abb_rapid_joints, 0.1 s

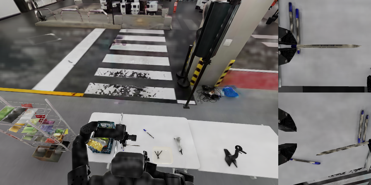R joints -17 -39 75 -134 -2 83 -27, 318 -96 112, 72 7 -69, 68 -26 68, 26. L joints -90 28 -114 -104 51 62 -24, 395 103 131, 0 -4 -100, -100 4 0, 6. Camera -56 -59 1377, 70 3 -72, 5 -100 1
T_ROB_R: MoveAbsJ [-16.9,-38.9,75.2,-133.6,-2.2,83.3,-27.2], vmax, fine, tool0;
T_ROB_R: g_MoveTo 25.8;
T_ROB_L: MoveAbsJ [-90.3,28.0,-113.5,-104.2,50.5,61.8,-23.6], vmax, fine, tool0;
T_ROB_L: g_MoveTo 6.4;

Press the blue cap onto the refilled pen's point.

T_ROB_R: MoveAbsJ [-11.8,-33.3,65.9,-133.5,-6.8,89.4,-28.2], vmax, fine, tool0;
T_ROB_R: g_MoveTo 26.5;
T_ROB_L: MoveAbsJ [-90.3,27.8,-113.6,-104.2,50.6,61.9,-23.6], vmax, fine, tool0;
T_ROB_L: g_MoveTo 0.0;
